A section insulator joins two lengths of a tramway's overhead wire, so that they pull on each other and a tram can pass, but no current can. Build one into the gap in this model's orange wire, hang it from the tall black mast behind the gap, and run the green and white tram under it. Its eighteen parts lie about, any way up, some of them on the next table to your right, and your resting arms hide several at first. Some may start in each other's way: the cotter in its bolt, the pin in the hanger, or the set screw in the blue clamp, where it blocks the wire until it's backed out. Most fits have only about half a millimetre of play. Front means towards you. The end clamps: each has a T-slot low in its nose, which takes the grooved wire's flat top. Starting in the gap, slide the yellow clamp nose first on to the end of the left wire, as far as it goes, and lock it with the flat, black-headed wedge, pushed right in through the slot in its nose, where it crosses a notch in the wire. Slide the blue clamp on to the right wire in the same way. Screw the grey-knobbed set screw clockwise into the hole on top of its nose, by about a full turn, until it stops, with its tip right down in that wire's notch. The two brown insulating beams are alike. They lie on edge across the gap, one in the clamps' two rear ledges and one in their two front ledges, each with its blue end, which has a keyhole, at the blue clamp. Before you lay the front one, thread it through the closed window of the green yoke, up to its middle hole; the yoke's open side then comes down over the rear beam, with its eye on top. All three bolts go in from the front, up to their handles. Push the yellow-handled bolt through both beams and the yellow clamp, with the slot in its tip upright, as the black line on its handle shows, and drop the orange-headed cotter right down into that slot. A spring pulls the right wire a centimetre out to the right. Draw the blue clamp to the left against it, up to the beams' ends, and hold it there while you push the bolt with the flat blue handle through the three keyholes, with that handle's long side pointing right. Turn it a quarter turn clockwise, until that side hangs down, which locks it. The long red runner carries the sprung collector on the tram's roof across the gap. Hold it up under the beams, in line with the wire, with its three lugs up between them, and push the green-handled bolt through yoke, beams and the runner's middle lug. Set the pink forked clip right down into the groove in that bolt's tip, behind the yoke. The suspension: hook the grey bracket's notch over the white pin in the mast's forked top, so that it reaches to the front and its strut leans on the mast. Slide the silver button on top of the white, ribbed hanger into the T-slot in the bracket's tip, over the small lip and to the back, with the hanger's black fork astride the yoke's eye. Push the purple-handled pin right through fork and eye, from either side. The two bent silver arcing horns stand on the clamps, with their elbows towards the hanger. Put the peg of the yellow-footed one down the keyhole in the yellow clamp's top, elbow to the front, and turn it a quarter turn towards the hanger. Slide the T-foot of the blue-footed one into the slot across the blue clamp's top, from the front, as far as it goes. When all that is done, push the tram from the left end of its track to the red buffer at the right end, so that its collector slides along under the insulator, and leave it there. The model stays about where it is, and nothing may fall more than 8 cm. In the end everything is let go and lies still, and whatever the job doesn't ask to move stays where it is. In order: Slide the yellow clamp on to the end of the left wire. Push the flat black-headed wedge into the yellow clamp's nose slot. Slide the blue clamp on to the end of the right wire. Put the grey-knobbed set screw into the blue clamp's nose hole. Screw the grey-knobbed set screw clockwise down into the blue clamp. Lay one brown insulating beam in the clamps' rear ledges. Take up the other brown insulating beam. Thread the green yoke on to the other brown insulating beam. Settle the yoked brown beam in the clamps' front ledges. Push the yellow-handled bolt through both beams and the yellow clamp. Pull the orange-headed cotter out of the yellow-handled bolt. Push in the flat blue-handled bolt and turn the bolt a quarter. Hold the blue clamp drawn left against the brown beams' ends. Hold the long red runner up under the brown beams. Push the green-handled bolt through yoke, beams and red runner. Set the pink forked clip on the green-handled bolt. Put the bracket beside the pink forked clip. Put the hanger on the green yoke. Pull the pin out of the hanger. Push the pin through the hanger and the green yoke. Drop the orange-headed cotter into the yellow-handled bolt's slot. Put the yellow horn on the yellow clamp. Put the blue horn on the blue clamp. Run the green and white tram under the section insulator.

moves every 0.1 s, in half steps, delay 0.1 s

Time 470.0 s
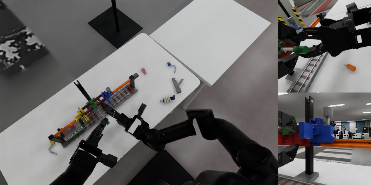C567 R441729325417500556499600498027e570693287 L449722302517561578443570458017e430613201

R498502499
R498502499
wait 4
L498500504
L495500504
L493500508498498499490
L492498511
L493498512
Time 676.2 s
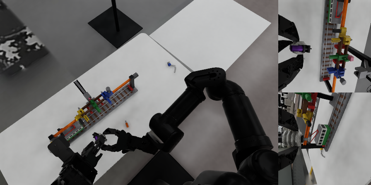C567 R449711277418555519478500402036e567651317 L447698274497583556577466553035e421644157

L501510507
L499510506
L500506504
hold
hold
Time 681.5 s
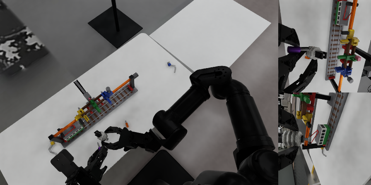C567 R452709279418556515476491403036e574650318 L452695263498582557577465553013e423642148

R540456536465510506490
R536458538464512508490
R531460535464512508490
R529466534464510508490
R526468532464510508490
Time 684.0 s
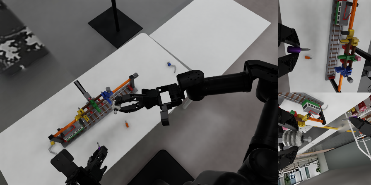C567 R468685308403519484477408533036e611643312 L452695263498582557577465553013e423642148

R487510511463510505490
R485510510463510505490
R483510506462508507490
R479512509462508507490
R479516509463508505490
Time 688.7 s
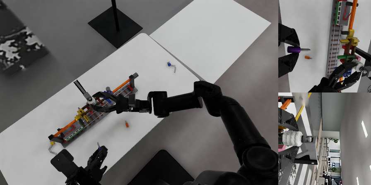C567 R434702321401491509509496599035e573673308 L452695263498582557577465553013e423642148

R495498504
R499498502
hold
hold
hold
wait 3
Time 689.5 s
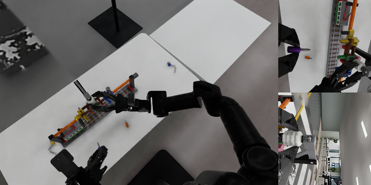C567 R433702322401491509509496599036e572673308 L452695263498582557577465553013e423642148

hold
R501500503
R502502505
R499502506500498500490
R498502508
R494500511
R492498510
R492498511
R492500510
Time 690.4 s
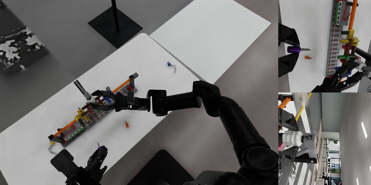C567 R432702324401491508508496600036e571673307 L452695263498582557577465553013e423642148

R495500509
R496500507
R497498505
R497498505
R499498506
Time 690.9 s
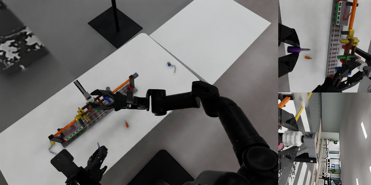C567 R431702324401491507508496600036e570673307 L452695263498582557577465553013e423642148

R499500506
R499500506
R499498506
R501498507
R502500505
R500498504
R500498504
R500498504
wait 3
R501498503498502499490
R500496500496504498490
R501496503
R501494503
R502496505
R502498505
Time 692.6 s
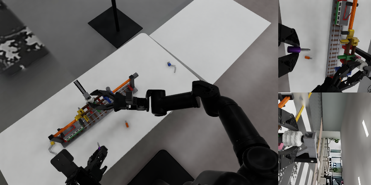C567 R431702324401492509509497600035e570673307 L452695263498582557577465553013e423642148

R502500505
R500500504
R498498504
R498498504
R499496506
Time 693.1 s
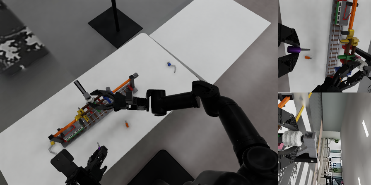C567 R431702324401492509509497600035e570673307 L452695263498582557577465553013e423642148

R499494506
R501494507
R501494507
R501496507
R501496507
R499496506
R499496506
R499496506
R499496506
R501496507
R501496507
R499496506
R499496506
R501496507
R501496507
R499496506
R499496506
R501496507
R501496507
R499496506
R498496504
R499498502499500502490
R499498502499500502514
R499498502500500500511
R499498502500500500510
R501500494500498500505
R502504492
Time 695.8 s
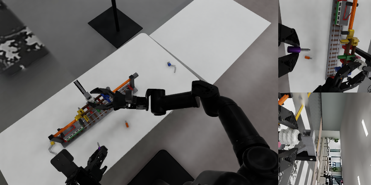C567 R431701325401491509510498600045e570672307 L452695263498582557577465553013e423642148

R502504492
R501504494
R501502494
R509502496
R518502496
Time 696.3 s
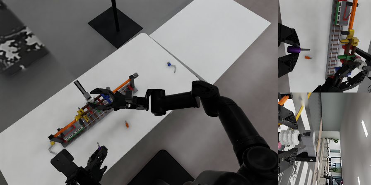C567 R431701325401491509509498600045e570672307 L452695263498582557577465553013e423642148

R524506497
R523506495
R521504495
R517504498
R513502498
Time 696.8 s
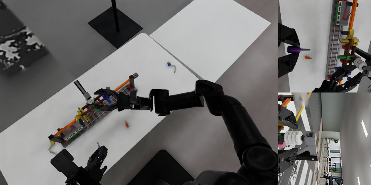C567 R436702324401491509509498600045e575672308 L452695263498582557577465553013e423642148

R513504498
R515502497
R515504497
R510504499
R504502497
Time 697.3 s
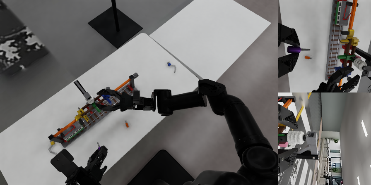C567 R439702324401491509509498600045e577671309 L452695263498582557577465553013e423642148

hold
hold
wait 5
R511500501499500497500 L503510504501504503490
R524500502499500493500 L502518508503506504490
R547500505498502487500 L506540515504514505490
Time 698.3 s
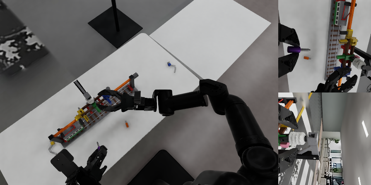C567 R441703324401493509509498600045e580670309 L452696264497582558578466552013e423642148

R564496503497502485500 L508554518507520508490
R572494503496502482500 L508564518506522510490
R571494500497502480500 L511564517504522509490
R564492499496500482500 L509560516505520507490
R564492499495500484500 L509558516505520507490
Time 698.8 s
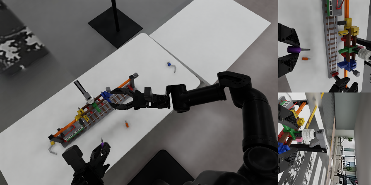C567 R458703325401509511511499599045e597659312 L453708269500577563589471535013e423647150

R569492499496500482500 L509562516504522509490
R566494500498502483500 L509558516505520507490
R565492502497502485500 L507558516507520508490
R568494501496500482500 L506562517506520510490
R567494503498500483500 L510560515504520509490
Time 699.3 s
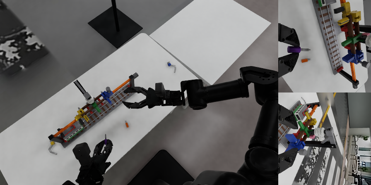C567 R475703326404525512512500599045e613647310 L454721275505573568596478516013e423652154

R565490502497502485500 L510560515505520507490
R567490503496502482500 L509560516507520508490
R563490505498502483500 L509560516505518507490
R563488505499502486500 L509560516505520507490
R567492503498500483500 L508560518506522510490
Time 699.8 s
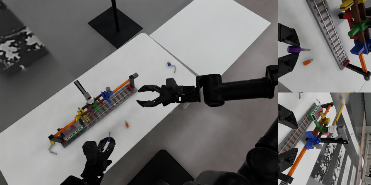C567 R493702327410541513514501599045e627636302 L455734280512569571599486497013e425657159

R564492503498502483500 L507558516506518510490
R561488506499502486500 L508564518507520508490
R557490504499500486500 L508568518507522508490
R543492505499502490500 L506556510503514506490
R523492504498500495500 L504546505502510505490
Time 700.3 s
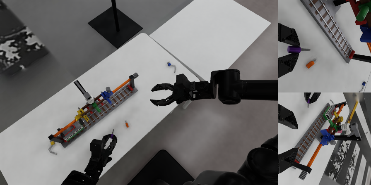C567 R509702328417554513516501599045e636629294 L456748285519565573598496478013e427663165

R516496500498500495500 L505540507503510504490
R514494503 L504538505501508503490
R511494501 L504530502
R504496502 L504524502499502502490
L506522501
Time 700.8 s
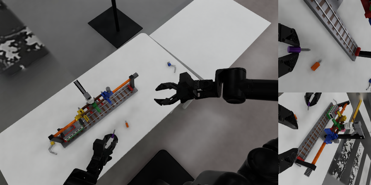C567 R513701328419557513516501599045e638627291 L456756287521565573596499473013e429667168

L507520499500502500490
L505518498
L504514497
L505514498
L505516498
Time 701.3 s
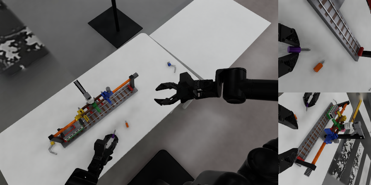C567 R513701328418556513516501599045e638627291 L456759287521565573596500472013e430669169

L505512498
L505506498
L504502500
L504502500
L504502500
L506502501
L504502500
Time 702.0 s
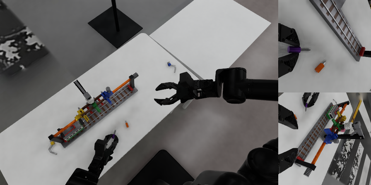C567 R513701328418556513516501599045e638627291 L457761287522565573596500472013e430669170

hold
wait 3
L501504498
L503508499
L504512497497500501490
L503514499
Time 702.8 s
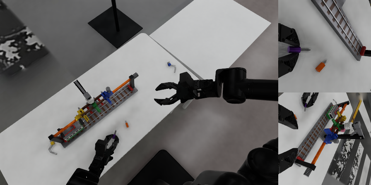C567 R513701328418556513516501599045e638627291 L457762287522565573596500472013e431670170

L500512500
L498510499
L498508499
L500506500
L500506500
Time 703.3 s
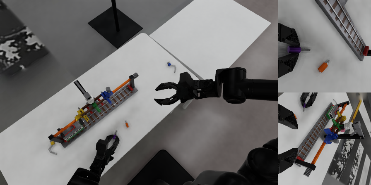C567 R513701328418556513516501599045e638627291 L457765287522566572596500472013e431671171

hold
hold
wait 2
L500500500499500502514
L500500500499500502514
L500500500500500500512
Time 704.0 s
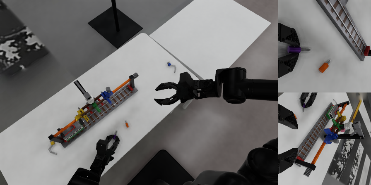C567 R513701328418556513516501599045e638627291 L458765287521566572596500472017e432671171

L497500501500500500507
hold
hold
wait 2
L498490495
L497482489
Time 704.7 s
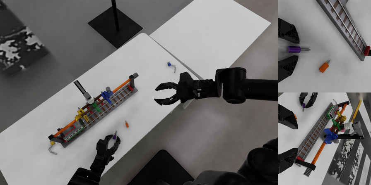C567 R513701328418556513516501599045e638627291 L458765287522566572596500471026e431671171

L494470483
L492464477
L493466480
L494474485
L497486494
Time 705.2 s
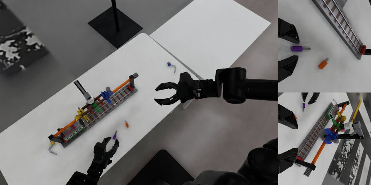C567 R513701328418556513516501599045e638627291 L456758282522566572596500471026e429667166

L496494498
hold
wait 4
L500500500497500501500
L500500500494500503500
L500496500488500505500
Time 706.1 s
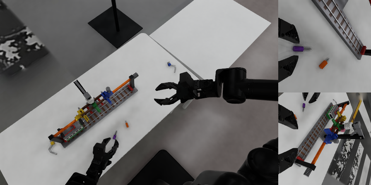C567 R513701328418556513516501599045e638627291 L456758281521567571596500472026e428666165

L504494502484500505500
L503490504479500505500
L502488505477500505500
L499488506480502507500
L499490506482502508500
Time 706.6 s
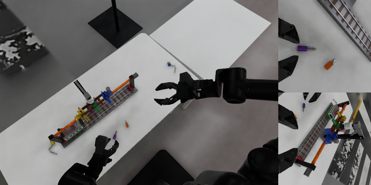C567 R513701328418556513516501599045e638627291 L456757280518580558596499472026e426662173

L496496503485500506500
L499494506492500502500
L496498503
hold
hold
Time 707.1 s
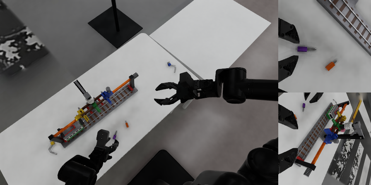C567 R513701328418556513516501599045e638627291 L456756281515585551596499472026e426660179

hold
L501506503
L502512505
L505524507502502501500
L511534506
L511536501
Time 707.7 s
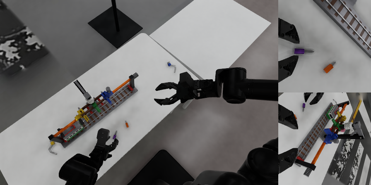C567 R513701328418556513516501599045e638627291 L455758283514584552596501472026e427661181

L507532504
L505526503
L506524501
L507518499
L505514498
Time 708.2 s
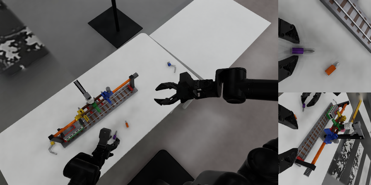C567 R513701328418556513516501599045e638627291 L456764285515584552596501472026e429663183

L505510498499500497473
L505506496499500497473
L505504496500500500480
L505504496500500500487
L505504496498500499487
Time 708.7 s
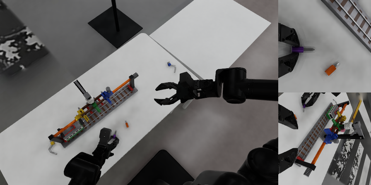C567 R513701328418556513516501599045e638627291 L457765285515584552596500472014e430664184

L502504496498500499487
L500500496
L502496496
L501490498
L498484499
L495472502
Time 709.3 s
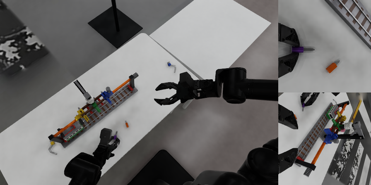C567 R513701328418556513516501599045e638627291 L458764284516585551596499472014e429664183

L495462502
L494454503
L495452502
L495460504
L495468504
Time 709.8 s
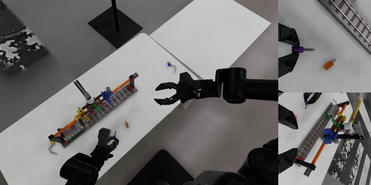C567 R513701328418556513516501599045e638627291 L457757283516585551596499472014e427660181

L495480504
L495490504
L498494504
L498494504
L498494504
L495496504
L498496504
hold
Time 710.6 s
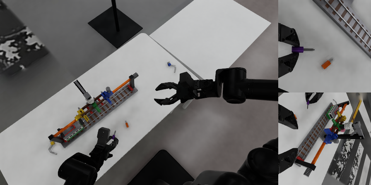C567 R513701328418556513516501599045e638627291 L457754283516585551596499472014e426658181

hold
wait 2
L503496504502502496490e499498497
L509482512505506491490e497496496
L517464523510512485490e497494494
L525446530513518480490e496492491
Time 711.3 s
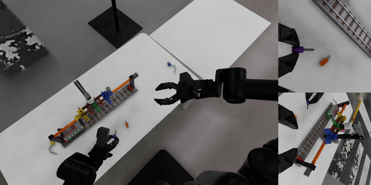C567 R513701328418556513516501599045e638627291 L459751285521583552595496468014e426658180

L528436529514522478490e494492490
L526428523517524477490e494490490
L524428515516524479490e494490490
L518436505511524483490e496490491
L515448501508520489490e496494495
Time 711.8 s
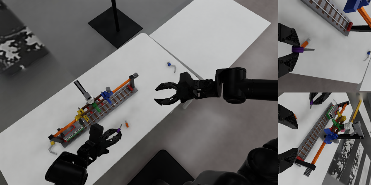C567 R513701328418556513516501599045e638627291 L467735289548569554584483448014e425656178

L506466501506512494490e497496496
L502486501504504497490e499498497
hold
hold
hold
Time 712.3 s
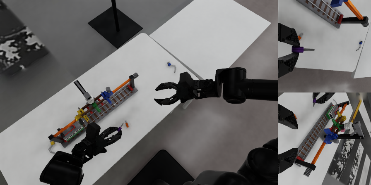C567 R513701328418556513516501599045e638627291 L468729290554565553579482441014e424655177

hold
L502496496501504498490e500498500
L506480494503510495490e498496499
L508460489504518493490e497494496
L511444481508526490490e497492494
L510432474508530489490e496488491
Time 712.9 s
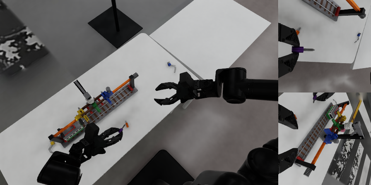C567 R513701328418556513516501599045e638627291 L470724287563561548571480433014e424654176

L504432463508532490490e494488490
L500434459507534492490e495488493
L496444457505530496490e497488494
L492458464504524497490e497490494
L495474477501516498490e497494496
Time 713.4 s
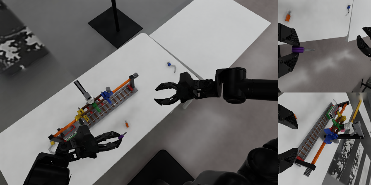C567 R513701328418556513516501599045e638627291 L472708276578554530548479415014e423651174

L495490493e500498500
L498496499
hold
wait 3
L494502506501500503490e501502503
L477510521503498511490e501504510
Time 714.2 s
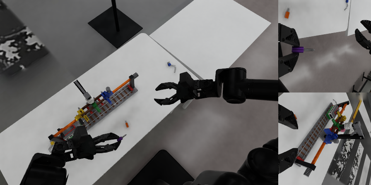C567 R513701328418556513516501599045e638627291 L471706275580554527544479413014e423651175

L455516541507496520490e505506521
L433522559510494528490e507510529
L415522572511490534490e511512538
L403518581512488536490e513514543
L393512583511484538490e516516545
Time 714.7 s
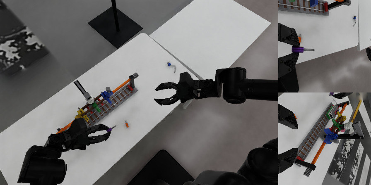C567 R513701328418556513516501599045e638627291 L458710286566568533549495413014e424652180

L391506577508482536490e518516546
L394502568508482532490e519514545
L405500557506484526490e517512539
L417502543504484523490e516512534
L441502529502486517490e513510526
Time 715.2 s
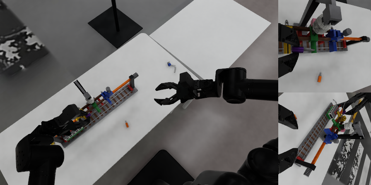C567 R513701328418556513516501599045e638627291 L428712305533582547559521422014e428655191

L466504516500492509490e508506514
L488504505e503504506
L497504501
hold
L503504499
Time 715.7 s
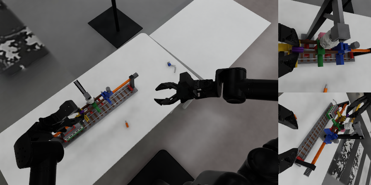C567 R513701328418556513516501599045e638627291 L421712308525584549562525425014e430656195

hold
hold
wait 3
L500504504
L499508511501500498490
L495512513
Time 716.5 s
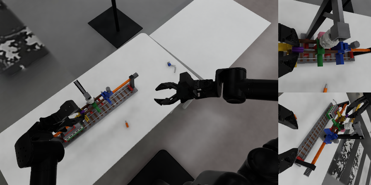C567 R513701328418556513516501599045e638627291 L422712309526583549561525425014e430656195

L492512514
L492510514
L492508511
L492502507
L492502510
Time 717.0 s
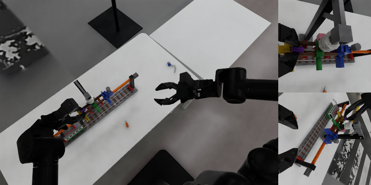C567 R513701328418556513516501599045e638627291 L421715312527583549562524425014e432657199

L493504512
L494504511
L494504503
L494504499
L494502499
